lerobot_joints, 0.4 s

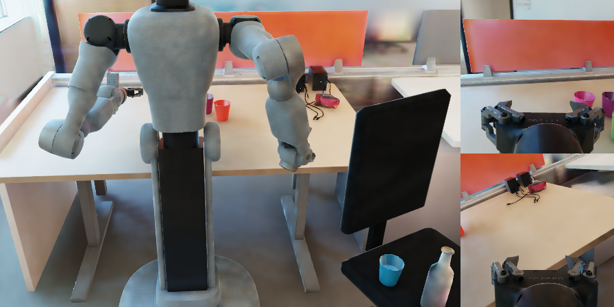R joints -162 81 50 112 58 32 -24, 22 -424 106, 85 -25 -47, -41 -87 -28, 81. L joints 109 -72 -35 -130 -16 13 -2, 430 227 205, 96 -13 -23, -14 -99 -2, 102. Camera -1460 -90 919, 87 -5 -48, -6 -100 0
{"right_j1.pos": -161.8, "right_j2.pos": 81.3, "right_j3.pos": 49.9, "right_j4.pos": 111.9, "right_j5.pos": 57.9, "right_j6.pos": 32.4, "right_j7.pos": -23.9, "right_grip.pos": 80, "left_j1.pos": 108.7, "left_j2.pos": -72.0, "left_j3.pos": -35.2, "left_j4.pos": -129.6, "left_j5.pos": -15.8, "left_j6.pos": 12.8, "left_j7.pos": -1.7, "left_grip.pos": 100}

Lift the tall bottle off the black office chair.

{"right_j1.pos": -163.1, "right_j2.pos": 84.1, "right_j3.pos": 49.6, "right_j4.pos": 108.3, "right_j5.pos": 61.0, "right_j6.pos": 33.8, "right_j7.pos": -24.5, "right_grip.pos": 79, "left_j1.pos": 108.7, "left_j2.pos": -72.0, "left_j3.pos": -35.2, "left_j4.pos": -129.6, "left_j5.pos": -15.8, "left_j6.pos": 12.8, "left_j7.pos": -1.7, "left_grip.pos": 100}
